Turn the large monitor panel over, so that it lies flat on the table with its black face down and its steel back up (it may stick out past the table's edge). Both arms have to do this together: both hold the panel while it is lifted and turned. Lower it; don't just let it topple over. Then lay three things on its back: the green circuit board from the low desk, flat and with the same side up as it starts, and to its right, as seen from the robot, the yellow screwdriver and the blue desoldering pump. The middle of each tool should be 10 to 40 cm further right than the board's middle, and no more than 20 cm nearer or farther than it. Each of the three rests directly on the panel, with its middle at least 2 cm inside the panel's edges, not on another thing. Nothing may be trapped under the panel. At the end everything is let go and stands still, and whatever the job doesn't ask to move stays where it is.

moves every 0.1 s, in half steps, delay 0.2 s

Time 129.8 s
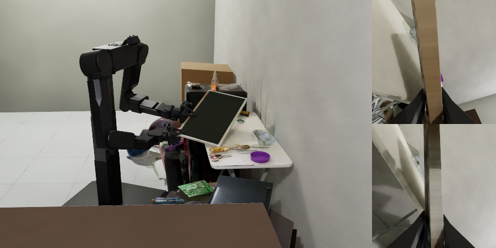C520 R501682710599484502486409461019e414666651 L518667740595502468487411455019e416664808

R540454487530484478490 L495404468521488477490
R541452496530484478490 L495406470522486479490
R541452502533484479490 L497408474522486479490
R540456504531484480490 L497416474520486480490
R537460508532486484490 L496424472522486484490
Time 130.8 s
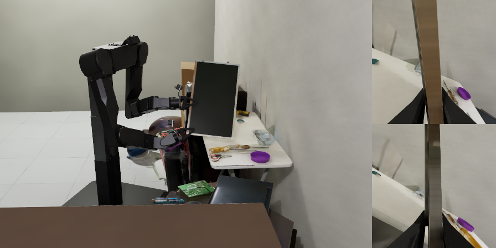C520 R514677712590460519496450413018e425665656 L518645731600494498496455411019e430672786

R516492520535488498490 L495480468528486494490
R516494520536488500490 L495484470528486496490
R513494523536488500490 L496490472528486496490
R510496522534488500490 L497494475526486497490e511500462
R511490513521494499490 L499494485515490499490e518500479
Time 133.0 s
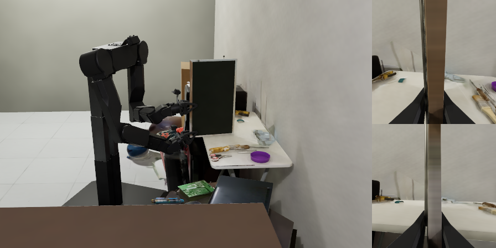C520 R517684721586452518520499402018e428666668 L516646721597488519519499402018e438672771

L501504502
L501504502
L503504501
R499500503500500500539 L503504501
R499500503500500500539 L501504502
R498500501500500500531 L501504502
R499504496500500500510
R498506494
R500508494
R500506494
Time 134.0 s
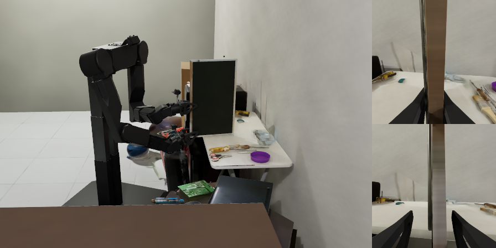C520 R517683722585451517520500402054e428666668 L516646721597488519519499402018e438672771

R484510491
R466514489
R453516488
R445524484
R443516472497496503500
R443504461497492503500
R468476431495488504500
R495454412496484506500
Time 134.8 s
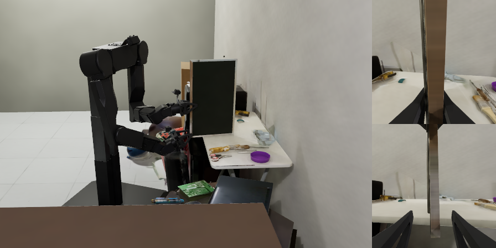C520 R508685718586452517520501402054e421667662 L516646721597488519519499402018e438672771

R510422405496484501500
R523404406496486501500
R517390424498486501500
R512388429498488501500
R509380443498490501500
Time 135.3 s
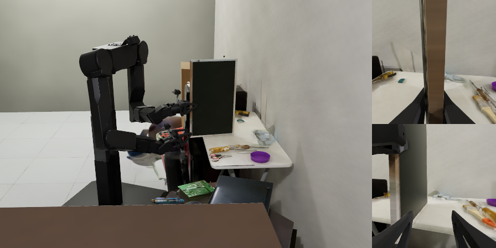C520 R507675699588462530533500406054e415660636 L516646721597488519519499402018e438672771

R507374450496492501500
R503364467499494498500
R500362477497496499500
R497364491498496501500
R494360496499498498500
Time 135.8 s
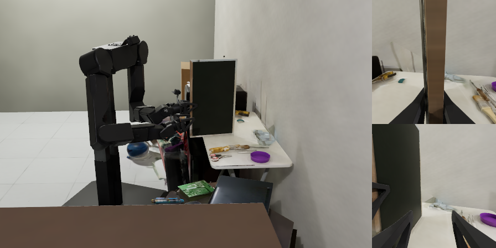C520 R510649688588470537539500408054e413648618 L516646721597488519519499402018e438672771

R491362505499500498500
R490364514497500499500
R485368529497502499500
R484368544499504498500
R478378579502504499500
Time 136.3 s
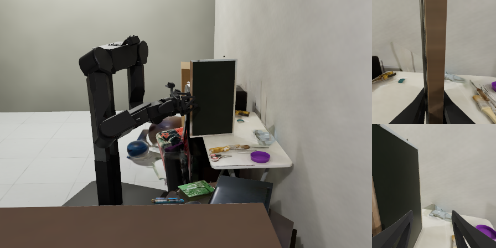C520 R510622687591479535536500407054e420641614 L516646721597488519519499402018e438672771

R474388597501504497500
R473424601504500499500
R479446587502502499500e587514596
R483464576500506504500
R489472551
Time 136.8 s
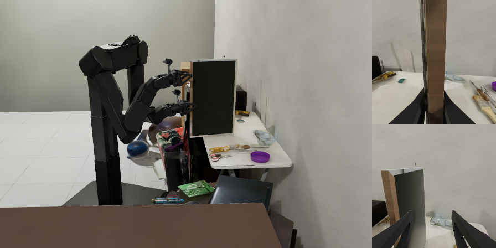C520 R507599703595484526526499403054e442641628 L516646721597488519519499402018e438672771

R503474554499500498500
R515482548497510503500
R515472563501506502500
R524480547
R536496517
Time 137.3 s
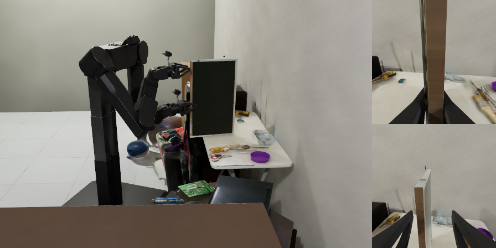C520 R506593716597488520520500402054e454643646 L516646721597488519519499402018e438672771

R537504503
R530502500
R525496497
R523496498
R520494501
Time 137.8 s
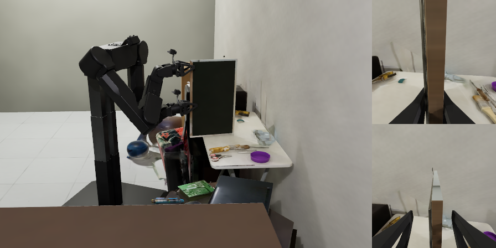C520 R512593721597489520521500402054e459641652 L516646721597488519519499402018e438672771

R520496501
R518494504e514484497
R516492503e515482499
R508490505
R504500505
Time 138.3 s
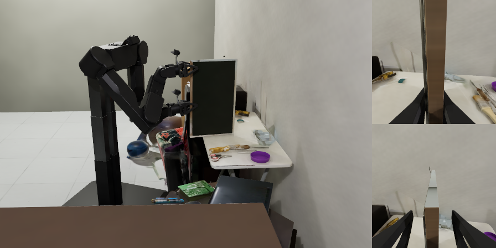C520 R516593721597489519519501402054e460640651 L516646721597488519519499402018e438672771

R502498506
R502498506
R501498504497500499460
R501498504497500499460
R500496504499500498461
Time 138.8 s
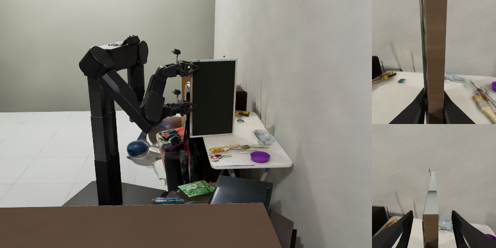C520 R517593721597488519519500402047e461638651 L516646721597488519519499402018e438672771

R501496502499500498482
R500496500499500498484
R500498500500500500484
R500498500500500500484
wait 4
R502482495504500500490 L500486504505500502490
R503466490509500501490 L498470507508500504490
R505462479522500501490 L498462522520500501490
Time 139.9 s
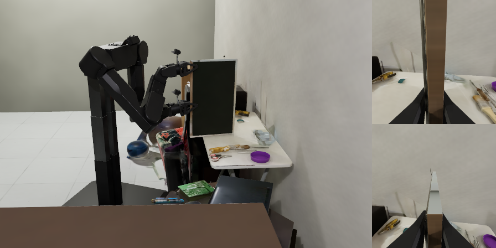C520 R517593721598489519519500402018e461638651 L517646721598489519519501402018e438672772

R502464470534500500490 L493462534529500502490
R497474463540500500490 L491464540532500501490e493498551
R494480462542500497490 L491466540533500498490e502496559
R491490459542502497490e469536509 L494470536535504496490
R489494457543502495490e463540509 L494472536535502496490
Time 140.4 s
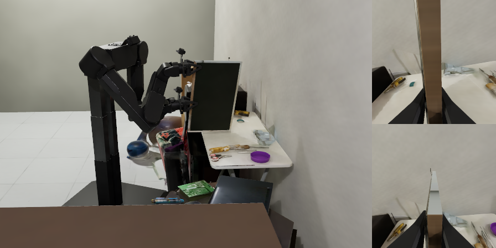C520 R522593714599494514515523404018e459641653 L517644726599494515516527405018e435672778

R487506460541502496490 L492478535535502496490
R486518456541504496490 L492486531533504496490
R488528462541502496490 L493492532533504496490
R486532469539502496490 L495490532530502495490
R485510478528502494490 L496482525519502493490
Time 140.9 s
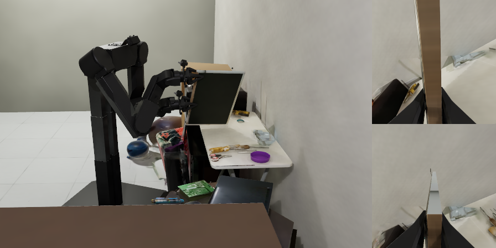C520 R524603705599495509510555417018e447653656 L517648733599496509510558419018e435670793

R489512481525502493490e455526512 L498484522516500492490
R491522480529502492490e447528511 L499488526521500492490
R487530477524502495490 L497496520522502496490
R487544475525504499490 L495504517522502496490
R488542479526502495490 L496504518521502494490
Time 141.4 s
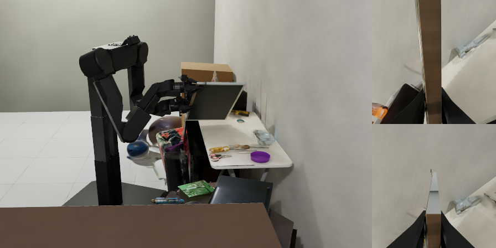C520 R524614701600495506508572431018e433663661 L516651738600496507508573432018e434668802

R491540480524504495490e444520510 L500502517521504494490
R491542482524504495490e451514505 L500504517519502495490
R492540484521502494490 L499504515521502492490
R491542480520504497490 L500506511519502495490
R491546482520504497490 L500508511519502495490
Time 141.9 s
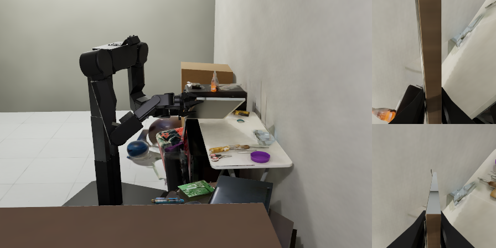C520 R524634698600498504504586449018e417669666 L516661743600499504503587451018e434664810

R493548486522504496490 L500508513519502495490
R493546488520504497490e466504495 L500508513518502496490
R493548488520504497490e473502491 L500508511517502494490
R492544490519502493490 L501508508517504494490
R491544488518502496490 L500508506518504496490
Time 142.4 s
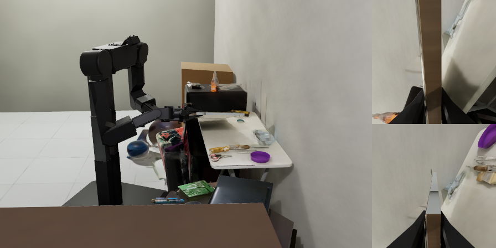C520 R523652697600500501500594466018e407672668 L516670746600501503500595468018e433663814

R491550488518504498490 L500512506518504496490
R494550489519504495490 L500512506517504494490
R495548491518504498490e491500493 L503510508515502494490
R497550492518504498490e497500492 L502512506515502494490
R498548494516502496490 L502514506515502494490
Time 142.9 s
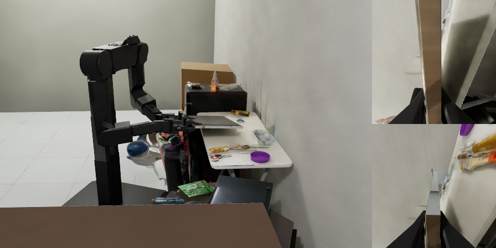C520 R522669697600501500499598482018e402672669 L515679748600502501498599483018e434661816

R498544494514502497490 L501512504514504497490
R499524492509504497490 L502502499509504497490
R499520492508504497490 L502502499507502495490
R500518489508504497490e508498486 L501504497504502494490
R500520487506504498490e510498481 L502506495504502494490
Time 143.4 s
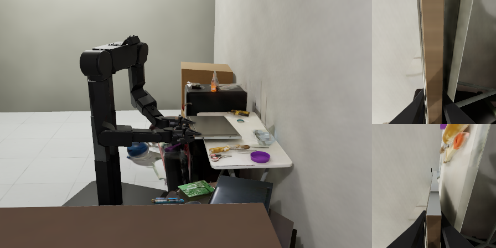C520 R522682698600502500498600493018e402672670 L515686751600503500497600495018e434661817

R504508488 L504502492
R505502485500500494490 L503500490501502497490
R503504484 L502500489
R503504484501502497490 L502500489
R503504486 L502500489501500497490
